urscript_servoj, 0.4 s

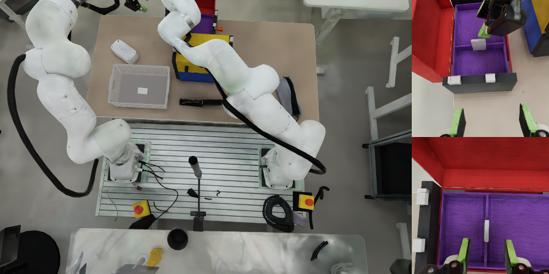R joints 63 53 -37 -54 11 119 46, 663 120 153, 46 -4 -89, -8 -100 0, 39. L joints 31 29 -34 -83 -26 104 104, 674 291 200, -6 -66 -75, -100 8 0, 61. Camera -173 -29 1164, 22 1 -98, 4 -100 0
servoj([1.0982, 0.9250, -0.6501, -0.9406, 0.1958, 2.0779, 0.8039]) # right
rq_move(134) # right
servoj([0.5413, 0.5106, -0.5999, -1.4485, -0.4577, 1.8127, 1.8117]) # left
rq_move(65) # left

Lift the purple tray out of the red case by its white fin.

servoj([1.0871, 0.9516, -0.6410, -0.9319, 0.2037, 2.0992, 0.8174]) # right
rq_move(136) # right
servoj([0.5417, 0.5106, -0.6006, -1.4470, -0.4619, 1.8118, 1.8161]) # left
rq_move(67) # left
